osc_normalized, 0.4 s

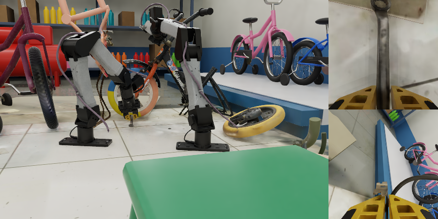R 510 -9 428, 98 0 -20, 16 -56 81, 2. L 279 105 43, 50 -2 -87, 19 -97 14, 13. Camera -1040 -187 361, 97 10 -20, 10 -99 1

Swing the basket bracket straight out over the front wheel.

[-0.030, 0.001, 0.006, 0.025, -0.084, 0.134, 1.00, -0.040, 0.279, -0.004, -0.060, -0.008, 0.107, 1.00]
